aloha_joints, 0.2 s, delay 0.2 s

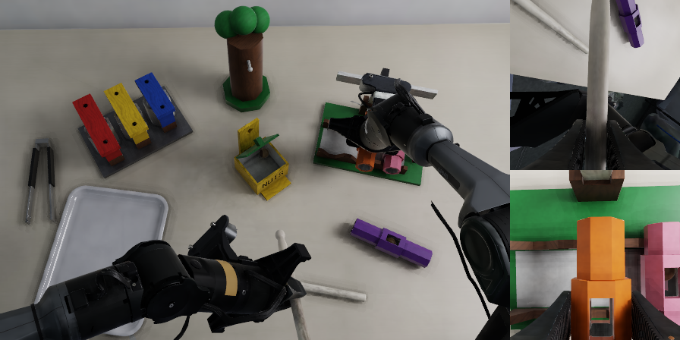R joints 19 112 -71 -16 38 42, 416 -215 74, 34 -7 -94, -25 -97 -2, 38. L joints -65 77 -54 -25 34 -77, 109 -45 216, 7 -65 -76, 44 -66 61, 14. Camera -2 1 856, 41 0 -91, 0 -100 0
[-1.132, 1.346, -0.944, -0.429, 0.602, -1.343, 0.14, 0.332, 1.960, -1.247, -0.272, 0.669, 0.742, 0.40]

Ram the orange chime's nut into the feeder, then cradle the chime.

[-1.132, 1.346, -0.944, -0.429, 0.602, -1.343, 0.00, 0.333, 1.972, -1.259, -0.340, 0.637, 0.782, 0.28]
